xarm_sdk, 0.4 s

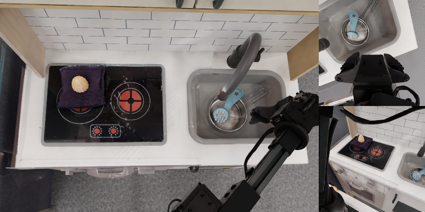R 263 -272 163, 0 1 -100, -40 -92 0, 55. Camera 150 0 764, 24 -8 -97, 1 -100 8
arm.set_servo_cartesian([263.2, -271.5, 162.6, -179.7, 0.4, -23.6])
arm.set_gripper_position(839)

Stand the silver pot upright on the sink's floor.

finish()
